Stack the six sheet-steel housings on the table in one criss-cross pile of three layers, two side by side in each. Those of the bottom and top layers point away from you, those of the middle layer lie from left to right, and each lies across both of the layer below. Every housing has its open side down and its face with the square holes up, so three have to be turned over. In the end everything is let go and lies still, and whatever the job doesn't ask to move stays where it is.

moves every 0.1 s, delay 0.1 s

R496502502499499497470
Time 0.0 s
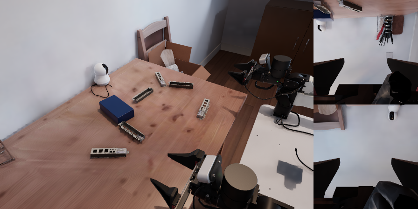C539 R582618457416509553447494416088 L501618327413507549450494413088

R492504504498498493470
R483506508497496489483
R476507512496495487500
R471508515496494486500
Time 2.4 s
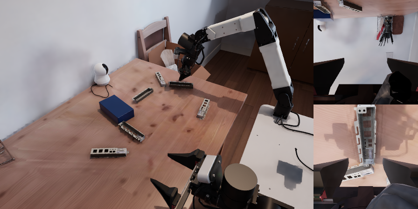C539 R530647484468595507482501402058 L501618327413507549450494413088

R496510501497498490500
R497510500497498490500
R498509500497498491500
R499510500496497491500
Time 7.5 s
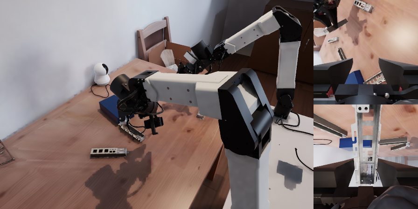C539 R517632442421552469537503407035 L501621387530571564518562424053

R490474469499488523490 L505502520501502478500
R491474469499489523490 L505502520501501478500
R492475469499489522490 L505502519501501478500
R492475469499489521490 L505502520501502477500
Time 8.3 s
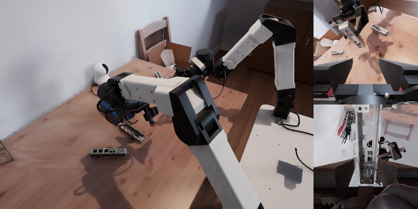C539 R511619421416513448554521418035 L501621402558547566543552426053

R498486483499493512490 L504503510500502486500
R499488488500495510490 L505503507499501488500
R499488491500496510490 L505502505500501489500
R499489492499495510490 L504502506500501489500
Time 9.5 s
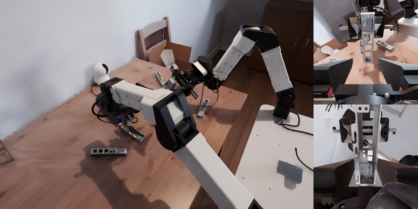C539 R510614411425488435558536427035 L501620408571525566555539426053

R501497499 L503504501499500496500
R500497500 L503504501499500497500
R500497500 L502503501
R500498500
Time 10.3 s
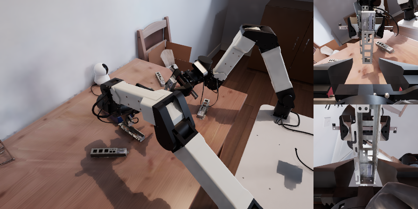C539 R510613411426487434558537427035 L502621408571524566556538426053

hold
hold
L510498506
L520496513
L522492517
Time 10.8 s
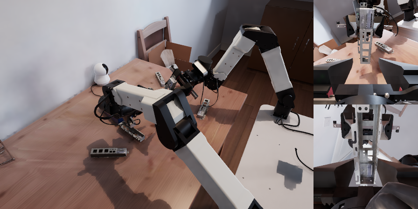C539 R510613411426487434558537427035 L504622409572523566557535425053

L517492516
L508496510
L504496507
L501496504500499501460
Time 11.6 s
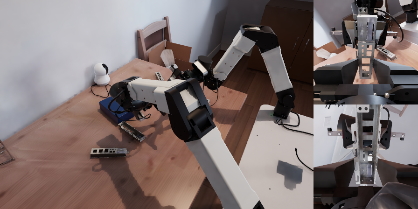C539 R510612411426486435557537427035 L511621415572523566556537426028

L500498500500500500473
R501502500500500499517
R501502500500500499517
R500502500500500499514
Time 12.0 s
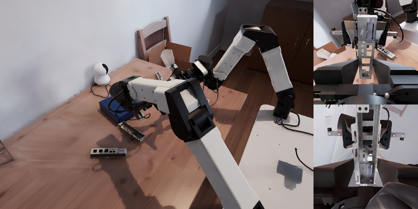C539 R510612411425486435557537427043 L511620415572524565556537426028

hold
hold
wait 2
R503499502 L497500498
R506499505 L495500497
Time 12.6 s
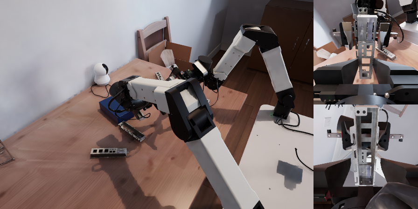C539 R510613411425487435558537427050 L511620415572524565556537426028

R509500508500500499500 L493503494500500502490
R511501511 L491506492499501502490
R505506514501501495536 L493509490498503509490
R498510517501503491536 L497514488496506514490
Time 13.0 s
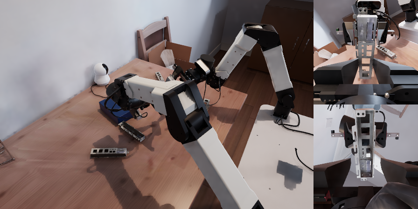C539 R513613415424488435557536426057 L509619413572526565554539425028

R491514518501504488521 L500517488495508518490
R487517520502504488500 L503520487494508519490
R485519521502504487500 L504521487494509519490
R485519521502505487500 L504518488495509520490
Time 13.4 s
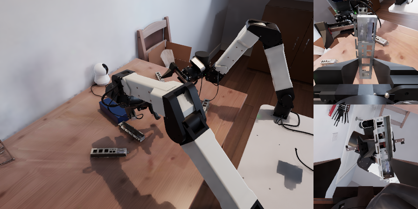C539 R509618422421500439558529424085 L508625409570544557538544419028

R485520520502505487500 L503515488495509520490
R486521521502505487500 L502515489496509521490
R486521522502505487500 L501516489496509521490
R486521521502505487500 L500516489496508521490
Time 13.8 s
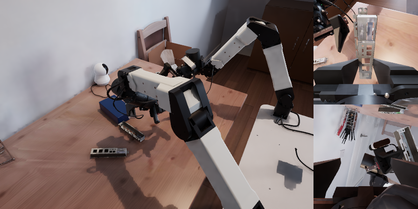C539 R503624430418514444557522421085 L510630405562564546518545413028

R486521520502505487500 L500516489496508521490
R486521521502505487500 L499516489496509521490
R486521521502505487500 L499516489496509521490
R487521521502505487500 L498516489495509522490
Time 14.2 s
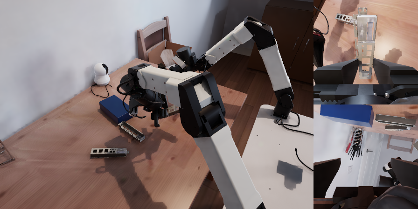C539 R497630438418529451555516418085 L511636400549580535498542409028

R487521520502505487500 L498514490496508522490
R487520521502505487500 L497514490496508522490
R487521521501504487500 L496514490496508521490
R488521521501504487500 L496514490496509522490
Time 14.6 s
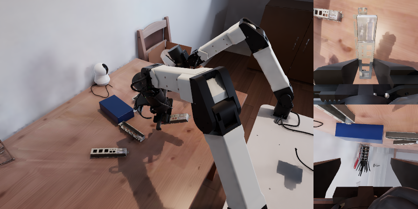C539 R491637446421543457551510415085 L512642396531592525479533408028

R488521520501505487500 L496514490496509522490
R489520519502505487500 L496512492496508521490
R494515512501503491500 L495508495498505515490
R496514510500502492500 L494506496498504513490
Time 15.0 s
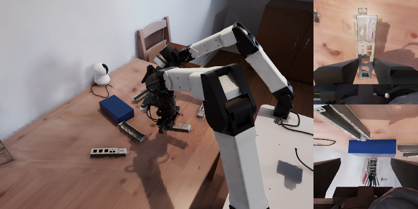C539 R486643454426556463547504412085 L513647392512598518462521410028

R493512511500502493500 L494506495498505513490
R494512511501502493500 L496506495498505514490
R497510508501502494500 L496503497499504511490
R497509506500502494500 L495502498499503511490
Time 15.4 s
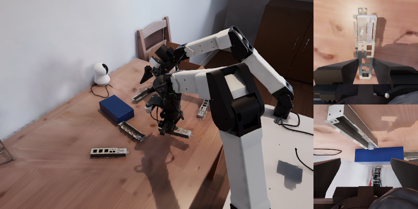C539 R484646458430562466545501411085 L513649390501599514455513412028

R497508505500502494500 L494502498498503511490
R498509505500502494500 L495502497498504512490
R498509504500502494500 L495502497499504512490
R498507502500501496500 L495500499499503509490
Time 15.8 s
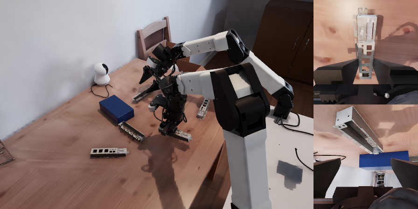C539 R483648460433567469542500409085 L513651389491599512450506414028

R498507501500501495500 L494499500499502509490
R497506502500501495500 L495500499499503510490
R499506500499501496500 L496500499499502508490
R501506499 L495498500500501505490
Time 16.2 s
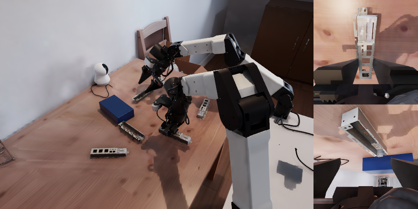C539 R481649462436571471540499409085 L513652388483598511446500416028

R500504498 L494498500500500503490
R499503499 L495498500
R499503499 L495498500500499503490
R499503499 L495498500
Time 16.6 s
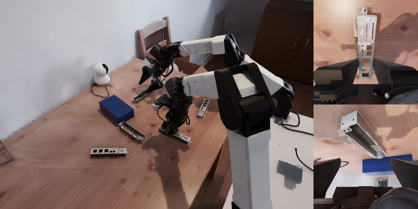C539 R482650462437572471540498408085 L513652388482598511446499416028

R500502499 L496498500
L497498500
L498499500
hold
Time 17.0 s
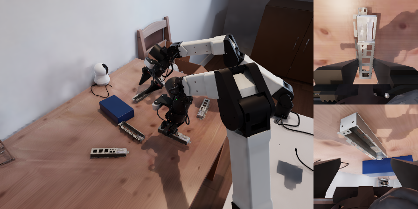C539 R482651462437572471540497408085 L512651388480597510446498416028

hold
hold
hold
hold
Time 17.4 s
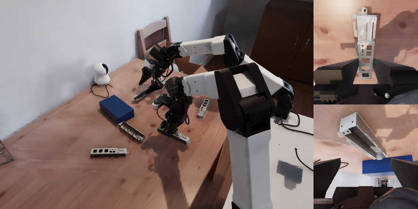C539 R482651462437572470540497408085 L512651388480597511446498416028

R499508500 L499507500
R499516500 L497515501
R499519500 L497516501
R500517500 L499516500
R499511500 L501511500
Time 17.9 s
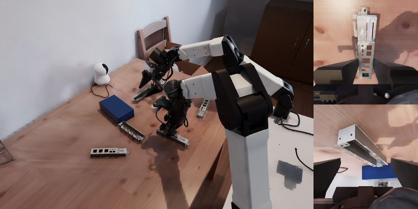C539 R482656461437572470540497408085 L511655388479597511447499415028

R499507501 L501509500
R500504500500500501460 L501507500499501499514
R500503500500500500460 L501505500499501499514
R500500501500500500460 L501505499499501499512
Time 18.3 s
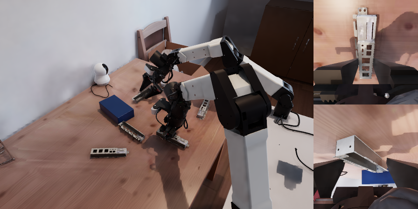C539 R482659461437572470540497409061 L511656388479597511447499415034

R499498501501500500460 L501504500
R500500501500500500460 L501504500
R500500501500500500464 L502503499
R500500501500500500464 L501502500
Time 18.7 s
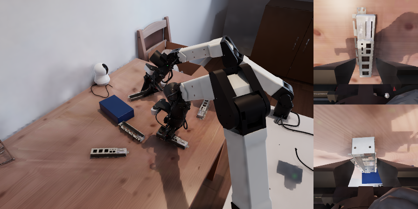C539 R482658461437572470540497409036 L511657388479597511447498415041

R500500501500500500464
hold
hold
L501494500
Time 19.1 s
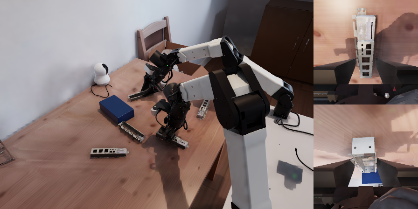C539 R481658461437572470540497409036 L511657388480597511446498416041

L501488500
R503500497 L501480500
R506500493 L501473499
R511501487 L502475496
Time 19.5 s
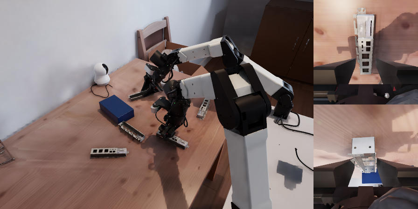C539 R482658461437571470540497409036 L511653388480597510446498416041

R514500482 L504480492
R515500480 L506485490
R514500481 L507488489
R511500486 L507491488
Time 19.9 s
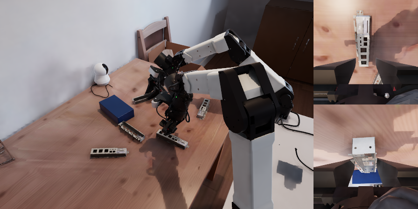C539 R488658455437571469541497409036 L512647386480597511446498416041

R508500490 L507492488
R505500495501501500528 L506492490
R502500498501501499528 L505493492
R500495499501501499523 L504495495
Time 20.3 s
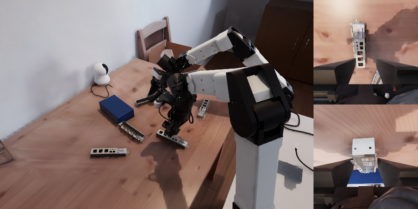C539 R491659451437571469541497409049 L514644382480597511446498416041

R500489500501501500505 L503496496
R501484500502500499500 L502497498
R501481501 L501497499
R501486501502499499500 L501497499
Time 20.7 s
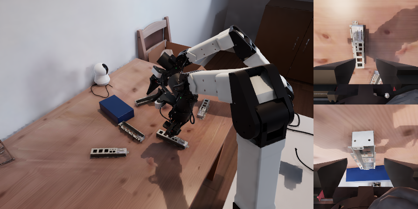C539 R491655451438572470541497409062 L514644381480597511446498416041

R504491502505496496495 L501497499
R507494503508494493495 L501497499
R509497503508493492500 L501498499
R509502501505495494500
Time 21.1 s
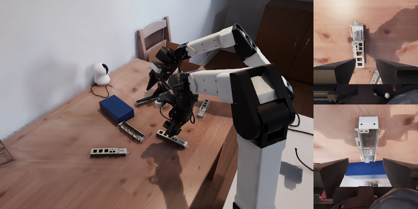C539 R491650453442576471546501411058 L514643381480597511446498416041

R509504501507494493500
R508503503509492491500
R509502502509492491500
R510504500507493492500
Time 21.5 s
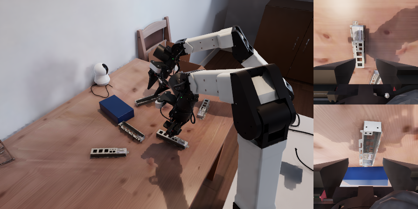C539 R493650454450583473553505416058 L515643381480597511446499416041

R508504501507494493500
R505503500505496495500
R504502499502498497500
R503502499
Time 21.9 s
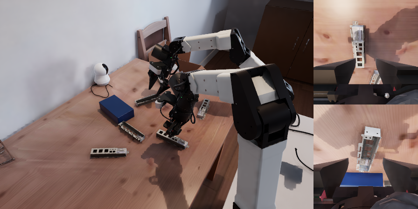C539 R495650454457587476559506420058 L515643381480597511446499416041

R502502500
R502501499
R502501499
R501501500
hold
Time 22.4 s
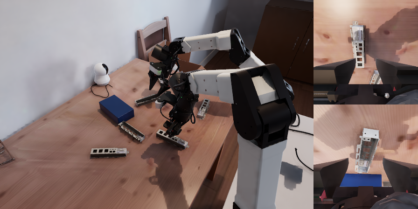C539 R496651454458588475560506420058 L515643381480597511446499416041

hold
R497503499497506497500
R493507498493511495500
R496515497493510495500
R500520497495506496500
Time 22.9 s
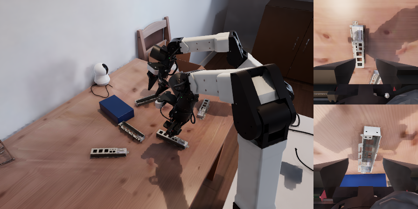C539 R494652454459588475554501416058 L515643381480597511446498416041

R499516499498503499500
R498514499
R498509500
R498505500
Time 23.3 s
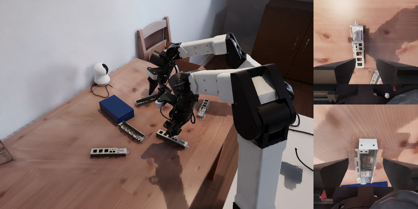C539 R495658454461588475551498414058 L515643381480597511446498416041

R498503500499500501460
R499502500499500500460
R499501499499500500460
R500501499499500500465
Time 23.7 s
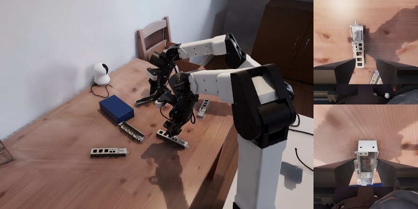C539 R494659454460588475551498414035 L515643381480597511446498416041

R500501500499500500465
R500501499499500500465
L500499502503500499511
L499498503505500497511
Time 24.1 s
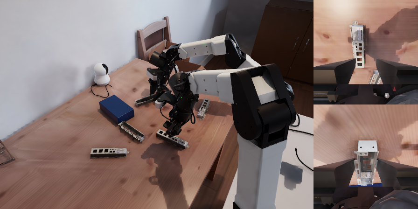C539 R494659454460588475551498414035 L515643380480597511446499416043

R500495500 L498495507510500494506
R500489500 L498493510514500493500
R500479499499501500490 L498491512515500492500
R501473498497501500490 L499490513515500492500
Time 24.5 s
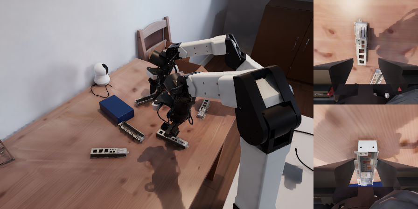C539 R494657454461588474551497414035 L514641382486597522448512415051

R504473492491503499490 L499490513515501491500
R507476487485505498490 L499490513516501491500
R509481483482507497490 L498490513516501492500
R509480481481508498490 L498489514516501492500
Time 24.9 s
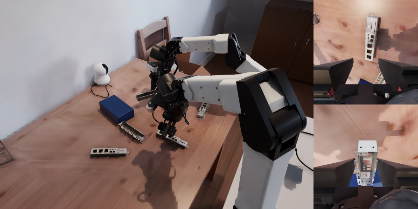C539 R496650450462585465547485413035 L513639385495592539452532418051

R509480480480508498490 L498488514516501492500
R507480481480508498490 L498488513516500491500
R507480481481508498490 L498487513516500491500
R507480481481508499490 L498487513517500492500
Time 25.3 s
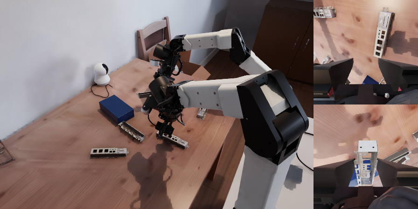C539 R500644443461576448536461415035 L512636389504584554457551425051

R507480481481508499490 L498486514517500492500
R506480482481508499490 L498486514517500492500
R506480481481508499490 L498486513517501492500
R506479481481508500490 L498486512517501492500
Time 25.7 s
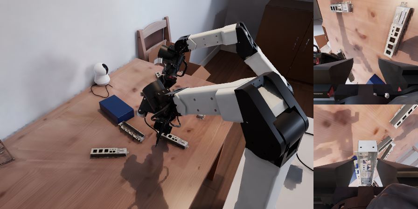C539 R504639435458564435525440424035 L511633392511571569465568436051

R506478482481507500490 L497485513517501492500
R505478482481507500490 L497485513516501492500
R506479481481507499490 L498486512516501492500
R506479480481507499490 L498488511516500492500
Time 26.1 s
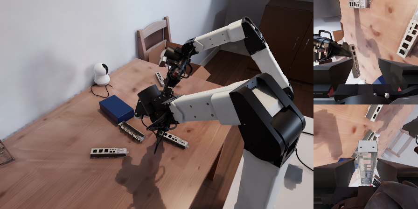C539 R508634428453548426515422440035 L510628396516556581473582449051

R505478481481508500490 L497487511516500492500
R505478481481508500490 L497486512516501492500
R504477482481508500490 L497486511517501492500
R504477483482507500490 L498487510516501493500
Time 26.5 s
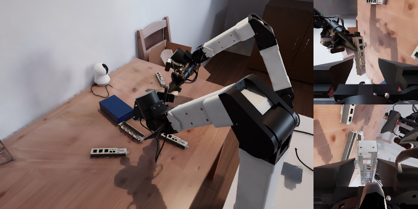C539 R511629421447531421505408460035 L509625400520538590483592465051

R501481490489505502490 L498489507511501495500
R500482492491504502490 L499490505510501496500
R502484492490505501490 L499492504510501496500
R502485490490504501490 L499493505510502496500
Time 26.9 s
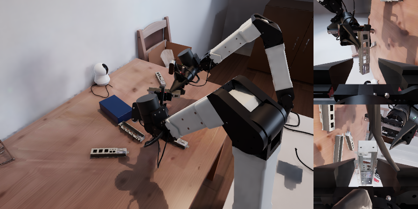C539 R513625416442519421500403477035 L508622402521524595490597477051

R500486493493503502490 L499493504508502498500
R500486496493504502490 L500494502507501498500
R501487496492505502490 L500495502508501497500
R500487496491506502490 L500495502509501496500
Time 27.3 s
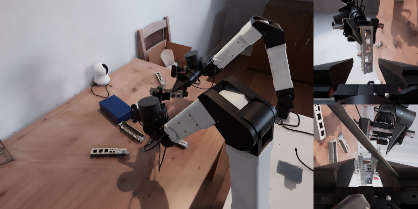C539 R515622413439511421497401489035 L507620404521515597495599486051

R498487497493505502490 L501495502508502497500
R498489498493505502490 L501495501507502498500
R498491498493505501490 L501497501507502498500
R498493499496504502490 L501498500505502499500
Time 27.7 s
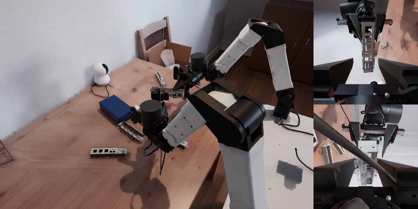C539 R516620411436503423496400500035 L507619405521505598500600495051

R497493501499503502490 L502499499503502500500
R497494502500503502490 L502499499
R498495502501502502490 L502501499
R498495502501502503490 L502502499
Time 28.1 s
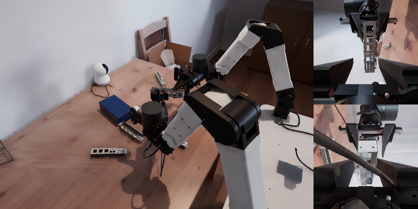C539 R515620411435501424495400503035 L507618405521502598501600498051

R498495501501502503490 L502501499
R498495501501502503490
R499497501
R500498500
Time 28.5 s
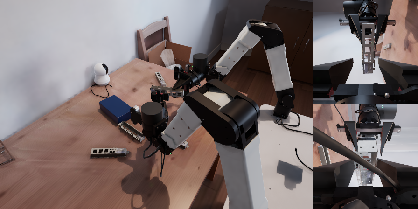C539 R515619411434500425497400502035 L507618405522502597501600498051

hold
hold
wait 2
L502502511500500499500
L503503522499500498500
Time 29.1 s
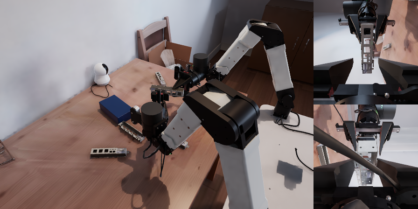C539 R515618411434500425498400502035 L507619406523502597500600498051

L504501524
L503499521
L501500515
L501500511
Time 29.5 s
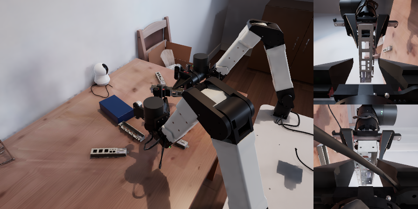C539 R515618411434500425498400502035 L509619413524502597501600498051

L499500505500499499460
L499499503500499499460
L499499502500499499463
L499499502500499499473
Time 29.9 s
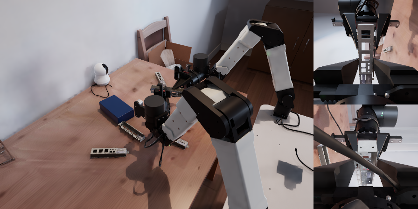C539 R515619411434500425498400502035 L510619415524502597501600498028

L499499502500499499473
L499499502500499499473
R500499500500500500517 L499499502
R500499500500500500517
R500500500500500500514
